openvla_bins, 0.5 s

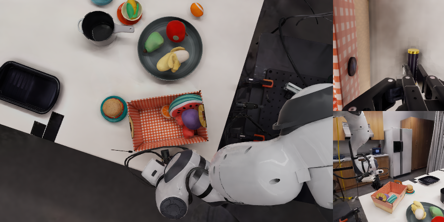R 1 182 1010, -5 -18 98, 17 97 19, 14. Camera 1041, 0 -7 -100

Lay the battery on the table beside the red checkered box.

128 129 122 128 129 128 92
